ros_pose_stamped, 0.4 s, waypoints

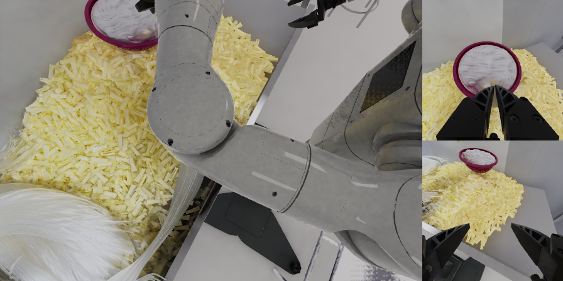R 266 -405 202, 75 32 -58, 40 -92 2, 89. L 612 -95 319, 65 -14 -74, -31 -95 -9, 11. Camera 217 295 768, 14 -26 -96, -88 -48 0
right_pose: {position: {x: 0.2657, y: -0.4054, z: 0.2017}, orientation: {x: -0.869, y: -0.187, z: -0.450, w: 0.086}}
right_gripper: {position: 0.0892}
left_pose: {position: {x: 0.6123, y: -0.0952, z: 0.3188}, orientation: {x: 0.919, y: -0.165, z: 0.358, w: 0.014}}
left_gripper: {position: 0.0108}

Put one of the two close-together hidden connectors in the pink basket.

left_pose: {position: {x: 0.6424, y: -0.1053, z: 0.2875}, orientation: {x: 0.919, y: -0.164, z: 0.358, w: 0.013}}
left_gripper: {position: 0.0000}
